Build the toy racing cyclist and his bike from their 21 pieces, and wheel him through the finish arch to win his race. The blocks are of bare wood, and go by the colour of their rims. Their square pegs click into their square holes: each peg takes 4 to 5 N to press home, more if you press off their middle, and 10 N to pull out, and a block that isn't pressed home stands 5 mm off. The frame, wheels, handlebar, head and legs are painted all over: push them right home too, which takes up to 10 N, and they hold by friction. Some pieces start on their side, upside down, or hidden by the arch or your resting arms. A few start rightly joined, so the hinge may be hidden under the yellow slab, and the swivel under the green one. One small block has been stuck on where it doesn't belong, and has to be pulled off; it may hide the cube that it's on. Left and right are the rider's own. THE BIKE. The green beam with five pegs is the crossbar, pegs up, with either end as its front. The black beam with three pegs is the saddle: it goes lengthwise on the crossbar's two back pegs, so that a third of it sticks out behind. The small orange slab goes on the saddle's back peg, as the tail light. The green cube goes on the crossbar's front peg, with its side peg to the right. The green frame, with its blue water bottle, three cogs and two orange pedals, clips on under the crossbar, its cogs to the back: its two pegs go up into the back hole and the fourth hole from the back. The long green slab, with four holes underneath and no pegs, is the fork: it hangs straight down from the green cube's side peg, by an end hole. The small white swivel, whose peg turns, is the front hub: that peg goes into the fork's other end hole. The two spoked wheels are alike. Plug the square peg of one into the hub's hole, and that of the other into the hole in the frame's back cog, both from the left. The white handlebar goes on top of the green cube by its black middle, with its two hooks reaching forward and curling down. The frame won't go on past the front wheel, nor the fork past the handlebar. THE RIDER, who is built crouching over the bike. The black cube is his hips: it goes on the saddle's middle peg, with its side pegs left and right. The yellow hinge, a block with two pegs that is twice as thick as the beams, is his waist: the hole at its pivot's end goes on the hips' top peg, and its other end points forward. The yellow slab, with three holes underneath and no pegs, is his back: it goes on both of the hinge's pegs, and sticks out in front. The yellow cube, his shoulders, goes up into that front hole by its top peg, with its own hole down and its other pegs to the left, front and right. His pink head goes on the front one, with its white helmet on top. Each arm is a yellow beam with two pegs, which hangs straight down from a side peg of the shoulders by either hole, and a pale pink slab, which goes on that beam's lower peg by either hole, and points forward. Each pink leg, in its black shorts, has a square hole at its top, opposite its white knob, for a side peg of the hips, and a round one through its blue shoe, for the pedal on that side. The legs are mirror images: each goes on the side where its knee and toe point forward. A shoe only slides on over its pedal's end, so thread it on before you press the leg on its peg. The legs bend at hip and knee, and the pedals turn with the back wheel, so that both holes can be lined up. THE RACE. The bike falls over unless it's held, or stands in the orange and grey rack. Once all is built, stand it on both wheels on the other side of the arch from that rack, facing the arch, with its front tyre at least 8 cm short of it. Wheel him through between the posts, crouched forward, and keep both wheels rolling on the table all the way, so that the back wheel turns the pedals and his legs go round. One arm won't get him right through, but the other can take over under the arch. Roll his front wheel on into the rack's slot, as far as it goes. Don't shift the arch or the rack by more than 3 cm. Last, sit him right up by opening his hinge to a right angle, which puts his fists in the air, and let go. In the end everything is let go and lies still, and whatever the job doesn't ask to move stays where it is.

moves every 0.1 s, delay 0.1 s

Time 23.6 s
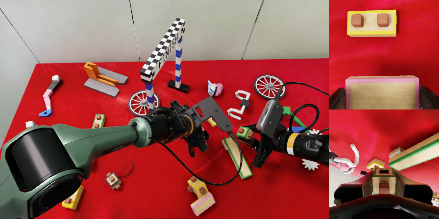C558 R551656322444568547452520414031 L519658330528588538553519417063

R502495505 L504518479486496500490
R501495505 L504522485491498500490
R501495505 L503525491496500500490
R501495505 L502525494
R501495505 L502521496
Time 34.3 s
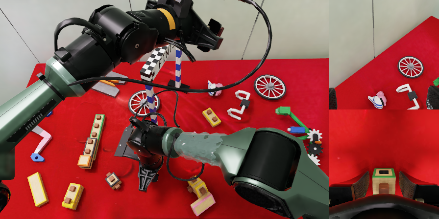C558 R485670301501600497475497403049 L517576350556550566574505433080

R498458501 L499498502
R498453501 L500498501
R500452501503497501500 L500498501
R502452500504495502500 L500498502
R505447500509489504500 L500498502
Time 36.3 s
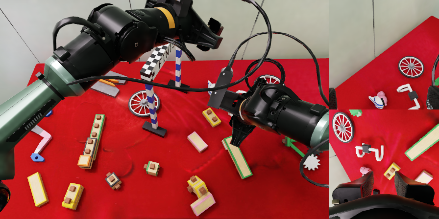C558 R551633325517589541455545423034 L517576350556550566574506433080

R569537492495522493500 L500498501
R567544486491522492500 L500498501
R562546478489521492500 L500498501
R559544473488521493500 L500498501
R547535473490517494500 L500499502
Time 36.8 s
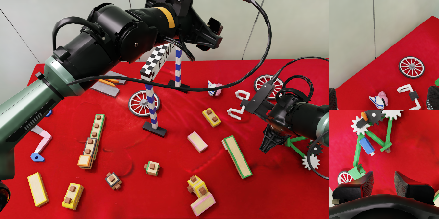C558 R576649320536590523438542434034 L517576350556550566574506433080

R538528476491514495500 L500499502
R524518483495508497500
R515511490497505498500
R508505495
R504502499
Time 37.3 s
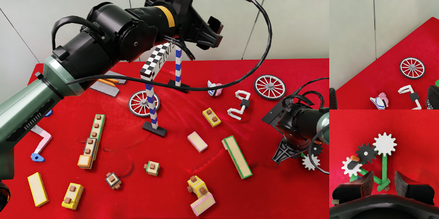C558 R589658312542590508429539441034 L517575350556550567574507433080

R502501499
R502501499
R502501499
R502501500
hold
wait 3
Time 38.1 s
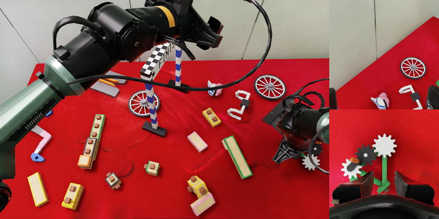C558 R589658312543590508429539441034 L517576350555550567574507433080

hold
hold
hold
hold
R501502499
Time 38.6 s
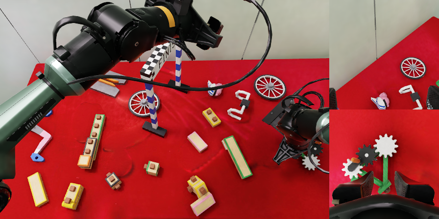C558 R589659312543590508429539441034 L517576350555550567574507433080

R502504500
R505510501
R507516501499500499500
R509519502
R510519502
R508515502
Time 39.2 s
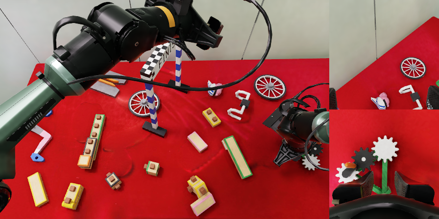C558 R592665313544590507430539441034 L517576350555550567574507433080

R505510502
R502505501
R501502501
hold
hold
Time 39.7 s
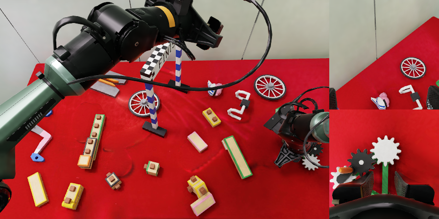C558 R594668313544590507430539441034 L517576350555550567574507433080

R500500500500500500466
R500500500500500500466
R500500500500500500482
R500500500500500500492
R500500500500500500492
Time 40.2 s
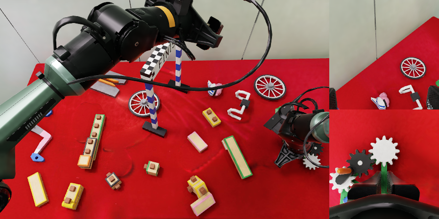C558 R594668313544590507430539441009 L517576350555550567574507433080

R500500500500500500492
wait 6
L501505501503501503485
L501510502506502506485
L505523502514506514492
L509534500521509520500
R500496500 L516543491526516524500
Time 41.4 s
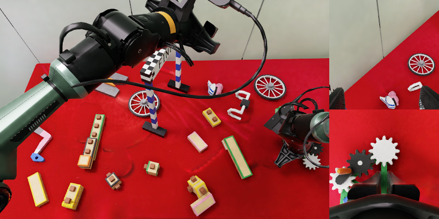C558 R594668313544590507430539441009 L517580351553549569571520432066

R500492500 L521547483528521526500
R497482500 L523551472528526525500
R494473500 L523553465527529523500
R485469500499497501492 L513552462527530520500
R475470500499494503492 L503548461528530517500
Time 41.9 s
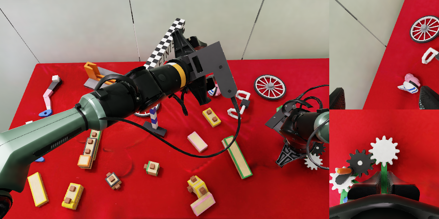C558 R592662312543590506430538440009 L524606341560545567526568431066

R458473496497488506492 L493543458528532515500
R445474492495484509492 L487538456528533513500
R433474484492480513492 L481537453526535512500
R425474477491477515492 L478538448525537512500
R424475468490474517492 L472537446523537509500
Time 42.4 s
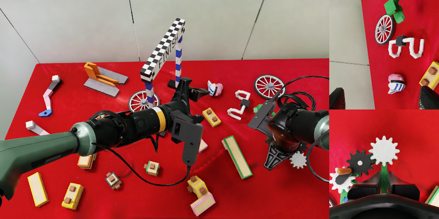C558 R574654308532594507439526425009 L520624325577539550484588456066

R424476461489473518492 L467536445522537507500
R433483455486472519492 L469527448517532503500
R439489451484473519492 L474521451513527500500
R453496454485476517492 L486515464508518499500
R463500459487480514492 L495512475504512498500
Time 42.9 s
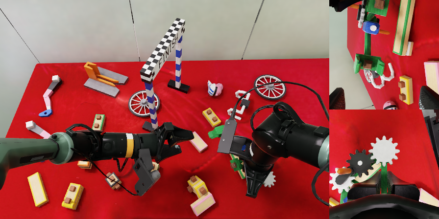C558 R546648289506600493471496404009 L507637304591536519464593495066

R476501470491486510492 L501508486501506499500
R484499480494491507492 L503507492
R490498490497495505492 L502505495
R494497495499497503492 L502503495
R495497497500497502492 L501501496
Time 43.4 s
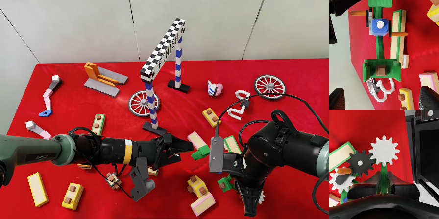C558 R541650282500599485483485403009 L508639301592535515464593499066

R496496498500498502492 L501501497
R496496498 L501501497
R496497498 L501501497
R496496499 L501501497
R496496499 L500501497
R496496498 L500501498
R496496498 L500501498
R496497498 L500501498
R496497498 L500501498
R496496498 L500501498
R496496498 L500501498
R496497498 L500501498
R496497498 L500501498
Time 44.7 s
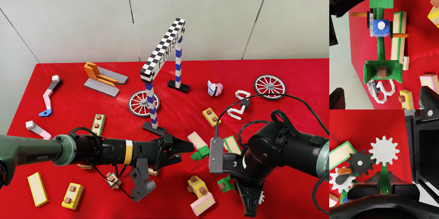C558 R541650281500599485483485403009 L508639301592535515465594498066

R496496498
R496496499
R496497498
R496497498
R496496498
R496496498
R496496498
R496497498
R496497498
R497497499
R497497499
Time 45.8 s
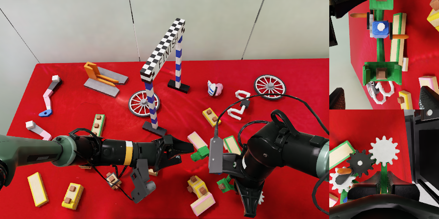C558 R540649281500599485484485402009 L508639300592535515465594497066

R497497499
R497497499
R497497499
R497497499
R498497499
R499498500
L503501501
R501500500 L505502501500501500500
L512504502
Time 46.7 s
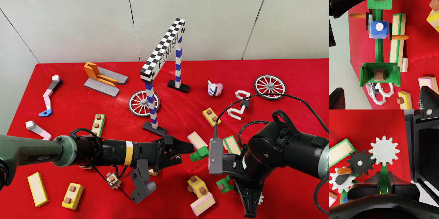C558 R540649281499599485485485402009 L508640300592536514465593497066

L518504505501502500500
L522505506
L522506507
L517505506
L512504506
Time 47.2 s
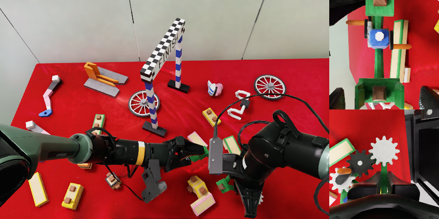C558 R540649281499599485485485402009 L515643300593535512465594497066

L507501506
L504500505
L502499505
L502499505
L501499505
L501499504
L501499504
L501499504
L501499504
L501499504
L501499504
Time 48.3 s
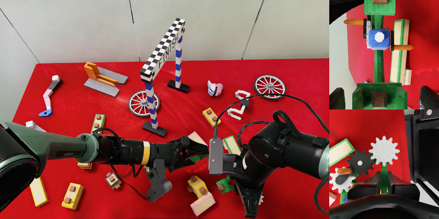C558 R540649281499599485485485402009 L517644301593536512464593497066

L501499503
L501499502
hold
hold
L500500500500501499460
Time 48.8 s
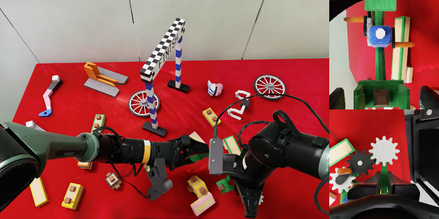C558 R540649281499599485485485402009 L518644302593536513464593498066

L500500500500501499460
L500499500500501499460
L499500500500500500460
L499500500500500500460
L499500500500500500460
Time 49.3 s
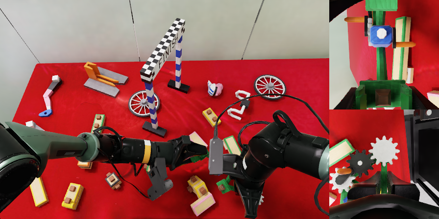C558 R540649281499599485485485402009 L518643302593535513465594498042

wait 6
R499500500500500500519
R500500500500500500519
R500500501500500500513
hold
hold
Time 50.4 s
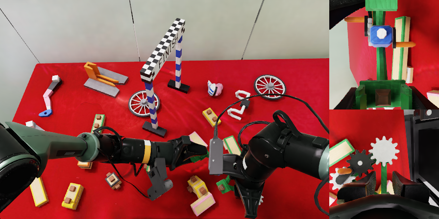C558 R540649281499599485485485402026 L518644302593536513464593498042

hold
R500496501
R500492501
R500481503 L500497500503501501490
R500473504500502500500 L499495501507501503490
R500471505500506500500 L495487504516501507490
R501474504500509500500 L492481507524501511490
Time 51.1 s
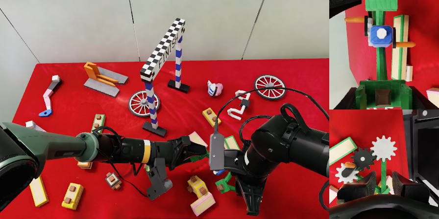C558 R540643282498599485485485402026 L517643302592537514462593502042

R500481504500518502500 L487474510530501514490
R499486504500526503500 L484470512533500516490
R496488506500535505523 L478465515535498517490
R495488507499541507523 L475462517536496517490
R494487509499544508511 L473461516536495517490
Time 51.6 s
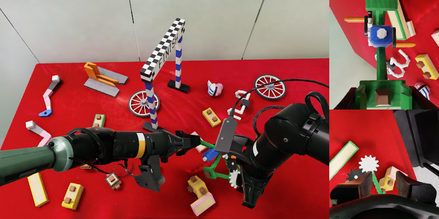C558 R539636283490599486457484411043 L511631307583546532445574538042

R493487510498546509500 L472461514535494518490
R490484514498546510500 L479473503533498520490
R488481518497546511500 L486483494531501523490
R483471529497546513500 L493493484530506526490
R478462538497545515500 L496497480529508527490
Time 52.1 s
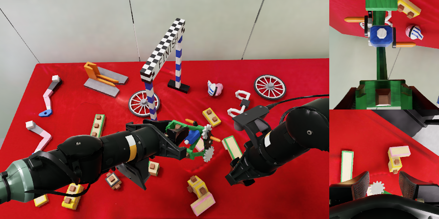C558 R536630287473596494416473453049 L503620308570547554429534562042

R475455543496545517500 L497494480531509527490
R475454544494543518500 L496489482532509526490
R472466535488541518500 L496481486533508522490
R470478526483539517500 L496476488533507519490
R466492515479537516500 L497474491529506515490
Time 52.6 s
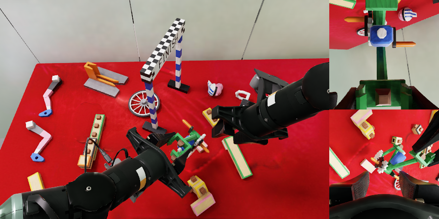C558 R526612302452587509413451511049 L503617299562548562437483576042

R464500510477535515500 L497474493526504511490
R467505506479530513500 L497479497519502507490
R470506504481525511500 L497483500514501505490
R476508504486517507500 L497488503509500503490
R480512503490512505500 L497491503507500502490
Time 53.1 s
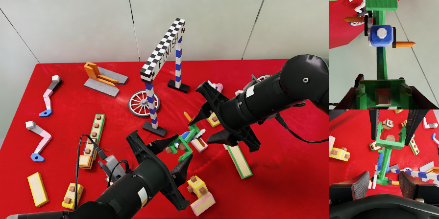C558 R514612305441581507437449558049 L503611295561540568446458573042

R486511503495507502500 L498491504506499501490
R490511503497504501500 L498492503505499501490
R494509502 L497492504505499501490
R497507501 L498492504504499501490
R498506501 L498492504504499501490
